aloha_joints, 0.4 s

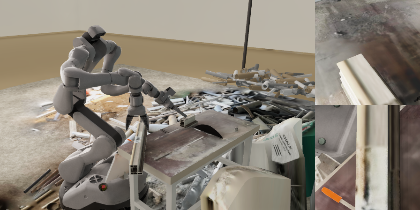R joints 13 -74 -74 -131 4 -36 78, 378 -188 114, -7 19 -98, 94 33 0, 119. L joints 56 -25 14 -116 -10 50 63, 547 207 93, 60 48 -64, 62 -78 0, 119. Camera 1022 -1606 833, -32 88 -34, 94 34 0
[0.974, -0.442, 0.241, -2.030, -0.176, 0.872, 1.106, 0.99, 0.220, -1.285, -1.288, -2.292, 0.070, -0.624, 1.365, 0.99]

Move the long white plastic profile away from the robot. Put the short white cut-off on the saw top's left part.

[0.860, -0.427, 0.162, -1.783, -0.156, 0.662, 1.095, 0.99, 0.255, -1.158, -1.433, -2.316, 0.057, -0.771, 1.255, 1.00]
